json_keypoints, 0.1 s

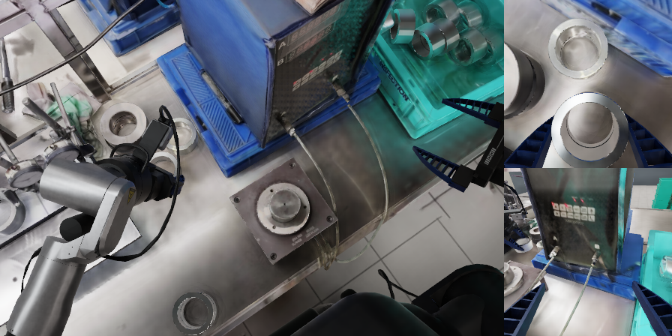R 236 -416 231, 89 36 -27, 37 -93 -3, 102. L 488 13 56, 21 -35 -91, -85 -53 1, 76. Camera 182 -7 923, 23 -15 -96, -55 -83 0
{"right": {"points": [128.5, -459.6, 264.0, 213.1, -359.5, 233.3, 257.9, -473.1, 229.5]}, "left": {"points": [462.6, 54.8, 165.6, 447.0, -12.6, 56.6, 528.4, 37.7, 55.8]}}

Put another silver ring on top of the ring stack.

{"left": {"points": [440.9, 63.5, 223.4, 436.2, 0.5, 114.7, 499.9, 39.9, 114.9]}}
